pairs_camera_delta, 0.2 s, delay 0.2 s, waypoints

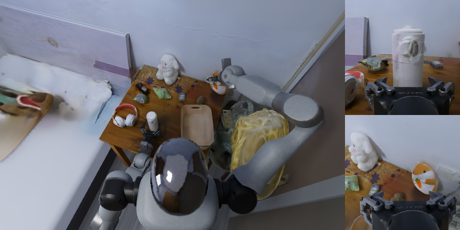R 257 -216 1194, -6 -12 99, 99 -11 5, 102. L -134 50 1354, 15 -77 62, 99 13 -8, 96. Camera 1271, -1 -50 -87

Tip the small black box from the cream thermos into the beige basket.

L: position x=+2 y=+1 z=+1 rotation rx=-1.2 ry=+0.4 rz=+0.5 grip=-1
